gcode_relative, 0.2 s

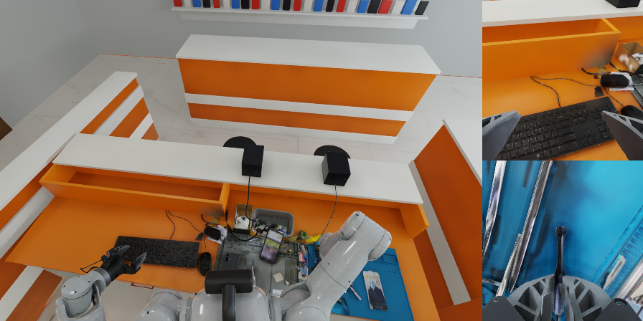R 228 -411 15, -10 -4 -99, -38 92 0, 10. L 255 408 252, 75 -31 -58, -38 -93 1, 79. Camera -102 -41 1229, 65 0 -76, -2 -100 -2

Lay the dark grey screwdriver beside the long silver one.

T1 G91 G1 X0.0 Y0.0 Z3.3 A0.0 B0.0 C0.0 S0.0
